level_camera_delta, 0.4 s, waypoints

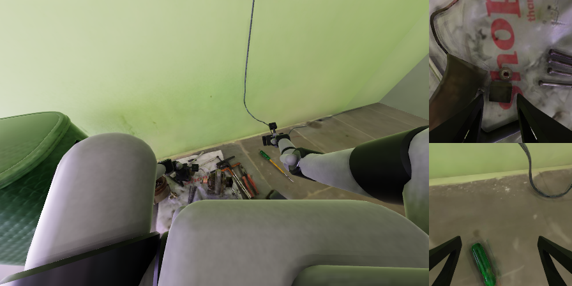R 401 596 627, 13 67 73, 98 -22 3, 89. L -177 719 391, 27 96 3, 9 0 -100, 38. Base. Camera 750, 0 71 70, 100 0 0

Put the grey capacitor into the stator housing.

R500499501500500500500 L502507501500499500501 B500500500
